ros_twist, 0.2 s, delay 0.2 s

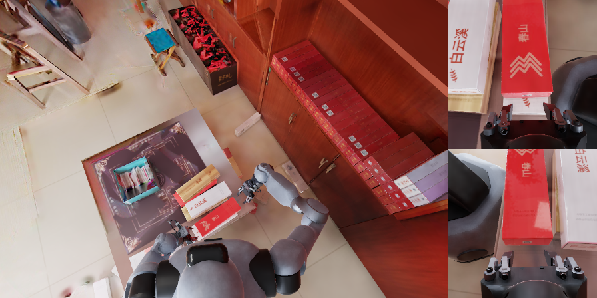R 373 -152 87, -24 44 -87, 88 48 0, 53. L 211 136 86, 20 -37 -91, -88 -48 0, 53. Camera 45 -45 1581, 41 -3 -91, -11 -99 -2

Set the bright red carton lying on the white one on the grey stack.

right_twist: {linear: {x: -0.038, y: 0.068, z: -0.008}, angular: {x: 0.00, y: 0.00, z: 0.00}}
right_gripper: {position: 0.052}
left_twist: {linear: {x: 0.035, y: -0.068, z: -0.008}, angular: {x: 0.01, y: 0.00, z: 0.00}}
left_gripper: {position: 0.052}
